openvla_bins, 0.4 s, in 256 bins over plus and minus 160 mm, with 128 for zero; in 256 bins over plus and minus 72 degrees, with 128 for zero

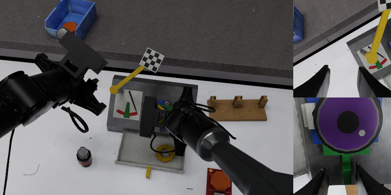R 88 55 795, 8 3 100, 13 -99 2, 30. L -126 -41 663, 24 -22 95, 77 64 -5, 33. Camera 758, 0 -58 -81

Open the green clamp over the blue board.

129 129 129 128 128 128 68 128 129 129 128 128 128 87
